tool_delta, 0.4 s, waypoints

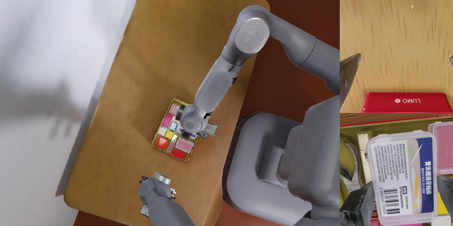R 80 1363 161, -1 100 0, -39 0 -92, 61. L -46 1329 -76, 0 100 0, -91 0 41, 87. Camera 1448, 0 99 17, 100 0 0

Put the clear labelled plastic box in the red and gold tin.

R504501531500501501489 L500500500500500500501
